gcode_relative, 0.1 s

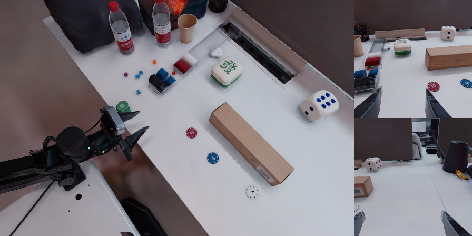R 247 -299 152, 100 3 -5, 3 -100 -3, 88. L 262 264 149, 99 -7 -14, -8 -100 -5, 51. Camera 198 6 747, 24 31 -92, 79 -61 0

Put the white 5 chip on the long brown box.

T2 G91 G1 X10.0 Y-26.1 Z-6.3 A1.7 B4.9 C-2.8 S50.6
